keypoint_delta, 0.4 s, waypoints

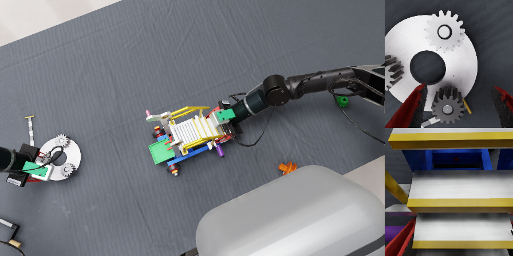R 63 874 205, -72 62 -32, -39 1 92, 72. L -444 855 84, 17 98 -5, -29 0 -96, 59. Camera 923, 0 97 23, 100 0 0

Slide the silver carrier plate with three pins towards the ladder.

R498493500481497536513496462 L500500499501501502500499502
